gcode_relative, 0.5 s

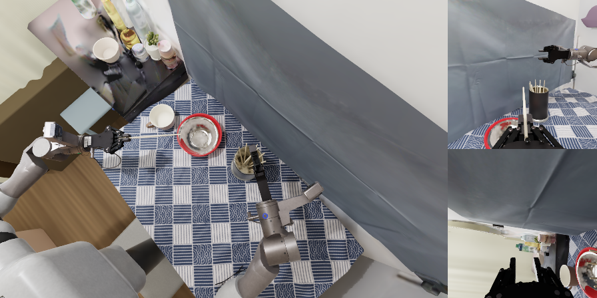R 569 -72 397, 56 83 0, 13 -9 -99, 29. L 357 254 319, 72 -68 13, -69 -73 2, 5. Camera 415 -104 997, 17 15 -97, 67 -75 0

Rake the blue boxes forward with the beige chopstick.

T1 G91 G1 X0.0 Y0.0 Z0.0 A0.0 B0.0 C0.0 S28.8
T2 G91 G1 X76.4 Y-104.5 Z34.8 A-3.7 B-4.5 C-10.7 S0.0
